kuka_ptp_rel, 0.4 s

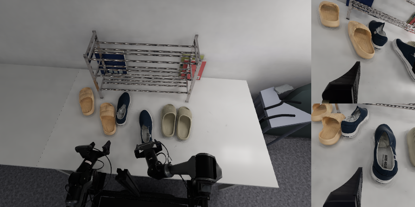R joints 85 97 -40 95 -50 -49, 189 11 103, 78 30 -55, 37 -93 2, 100. L joints 1 1 1 -19 27 -3, 167 267 123, 91 -14 -40, 1 -94 35, 100. Camera -134 -47 1042, 54 2 -84, 6 -100 2

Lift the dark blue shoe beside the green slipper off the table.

R: PTP_REL {A1 -2.23, A2 5.03, A3 -2.57, A4 0.50, A5 -0.06, A6 2.66}
